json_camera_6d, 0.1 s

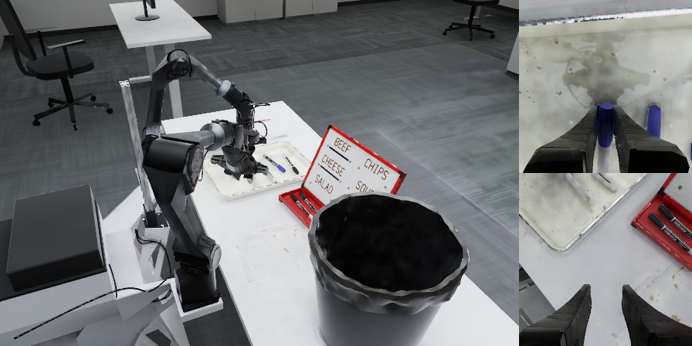R -43 12 1191, 16 49 86, 94 19 -28, 31. L -53 -46 1528, 0 84 55, 94 -19 30, 15. Camera 840, -1 -83 -55
{"right": {"position": [-0.043, 0.012, 1.191], "rotation": [0.302, -0.852, 0.427, 0.940, 0.190, -0.285], "gripper": 0.031}, "left": {"position": [-0.053, -0.046, 1.528], "rotation": [-0.352, -0.512, 0.783, 0.936, -0.190, 0.296], "gripper": 0.015}}

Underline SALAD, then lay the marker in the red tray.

{"right": {"position": [-0.042, 0.013, 1.192], "rotation": [0.299, -0.856, 0.422, 0.939, 0.185, -0.290], "gripper": 0.032}, "left": {"position": [-0.035, -0.046, 1.464], "rotation": [-0.169, -0.453, 0.875, 0.977, -0.193, 0.089], "gripper": 0.000}}
